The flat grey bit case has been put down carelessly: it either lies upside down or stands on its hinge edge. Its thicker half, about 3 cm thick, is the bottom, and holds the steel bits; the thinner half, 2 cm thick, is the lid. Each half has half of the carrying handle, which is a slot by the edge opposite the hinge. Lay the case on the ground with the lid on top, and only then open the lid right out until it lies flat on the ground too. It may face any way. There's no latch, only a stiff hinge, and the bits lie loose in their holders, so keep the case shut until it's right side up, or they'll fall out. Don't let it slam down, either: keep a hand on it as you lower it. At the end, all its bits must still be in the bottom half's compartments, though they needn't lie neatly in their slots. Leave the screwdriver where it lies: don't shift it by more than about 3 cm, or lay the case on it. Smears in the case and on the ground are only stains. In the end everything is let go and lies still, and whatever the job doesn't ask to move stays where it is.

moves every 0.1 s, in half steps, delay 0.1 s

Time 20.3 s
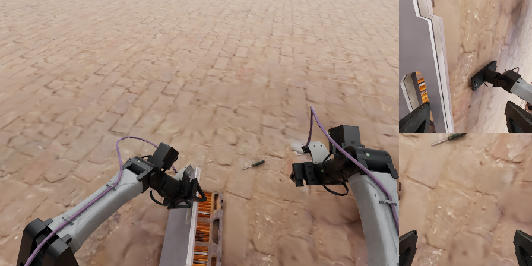C545 R591646344500590543600497506090 L503659330569572490572430495071

L471542488508496569512
L469546486510494571507
L467546484514492569506
L467542484518492567500
L459536484522490565500
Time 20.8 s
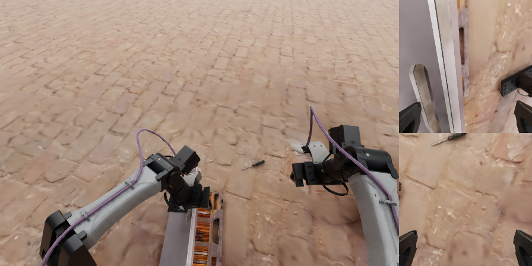C545 R591646344500590543600497506090 L503666326540591493591459491087

L453530485526490566500
L433516484529490560500
L415506483531490554500
L393494484532490542500
L379480479532492532500
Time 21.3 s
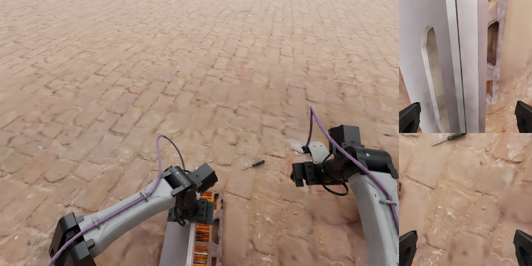C545 R591646344500590543600497506090 L499673321512599504599489489087

L393466486531494522500
L398464492527496516500
L390474492523498517500
L383482487519498519500
L366488488515500523500
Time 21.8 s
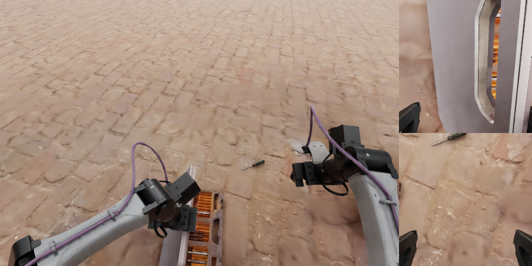C545 R591646344500590543600497506090 L485669317510598519599491492088

L362494490511502525500
L364500490509502527500
L368514493505502526500
L372524493503504524500
L380528495499506524500
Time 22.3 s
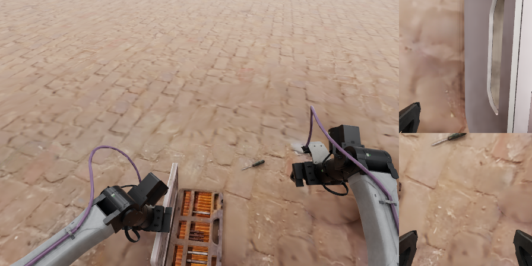C545 R591646344500590543600497506090 L466668318509596525600492494088

L392534496499508520492
L402542496501510518492
L406548495499508516494
L416552497501508514493
L426556502503510512494
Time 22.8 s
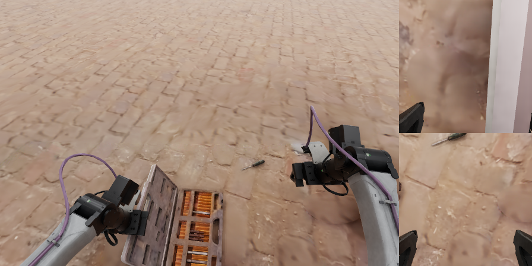C545 R591646344500590543600497506090 L448677318505597523600496496079

L434558502503510512500
L442564503503510512500
L450568505503510510500
L456566503505510510500
L466568504505508510500
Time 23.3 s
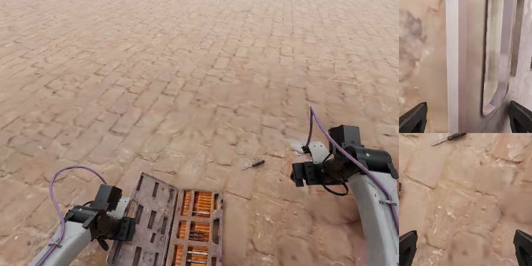C545 R591646344500590543600497506090 L437691318505597523600496495075

L474564507503508510500
L480560507503506510500
L482550507504506508500
L484536507506504508500
L486528507504504506500
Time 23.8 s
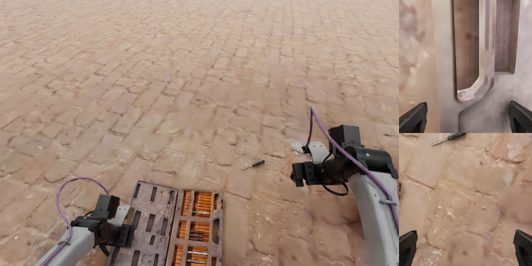C545 R591646344500590543600497506090 L434704318504597523600498493075

L486524505504502508500
L488520505504502508500
L488518503504500508500
L488516503502500508500
L488516503502500508500
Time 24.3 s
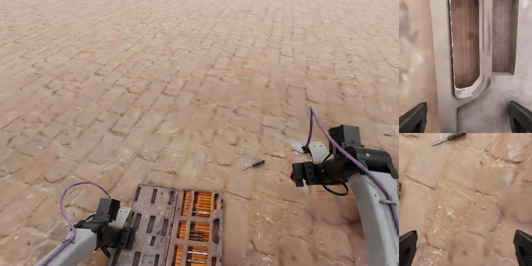C545 R591646344500590543600497506090 L434709318504597524600498492075

L488512503502500508500
L488508501502500508500
L486508501502500508500
L486506499502500508500
L486504497500500508500
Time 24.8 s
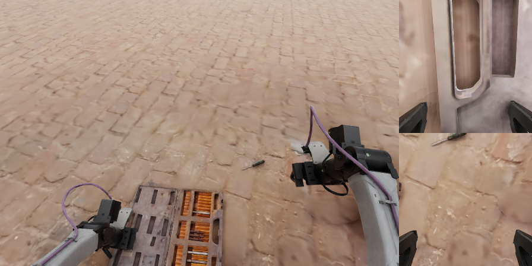C545 R591646344500590543600497506090 L434711319505597524600497492075

L486504497500500508500
L486504497500500508500
L486502497500500508500
L486502497499500510500
L488502497500500508500
L488502497500500508500
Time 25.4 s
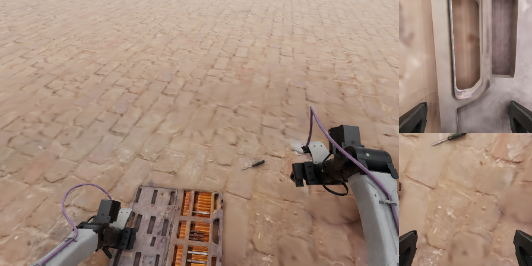C545 R591646344500590543600497506090 L434711319505597525600497491075

L488502497500500508500
L488468497500500508500
L488432497500498508500
L490390497500498506500
L496356504
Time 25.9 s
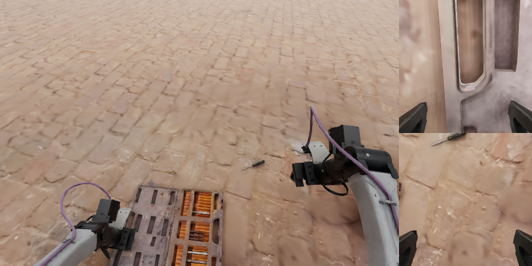C545 R591646344500590543600497506090 L433707318502597525600500491075

L498366494
L499388476490500501500
L500436466486500501500
L500466468486500499500
L501484474490500499500
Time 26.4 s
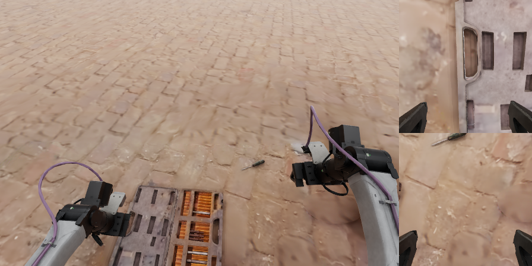C545 R591646344500590543600497506090 L433686321501596527600501491075

L503484484
L502482494
L502480498
L504482500
L502486500
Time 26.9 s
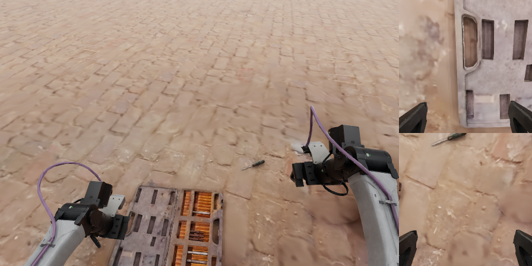C545 R591646344500590543600497506090 L432685319501597523600501491075

L502494500
hold
hold
hold
hold
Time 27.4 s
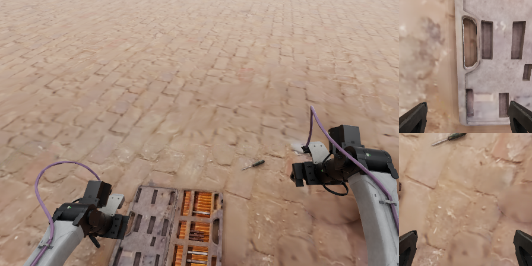C545 R591646344500590543600497506090 L432684319501597524600501491075

hold
hold
hold
hold
hold
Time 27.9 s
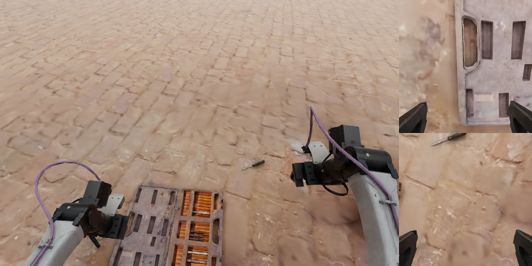C545 R591646344500590543600497506090 L432684319501597524600501491075

hold
hold
hold
hold
hold
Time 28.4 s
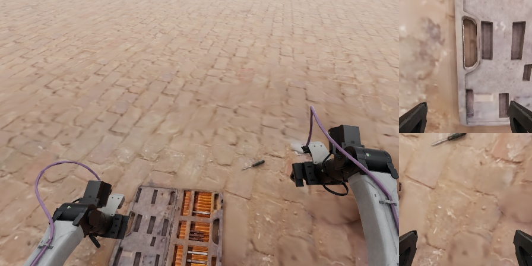C545 R591646344500590543600497506090 L432684319501597524600501491075

done
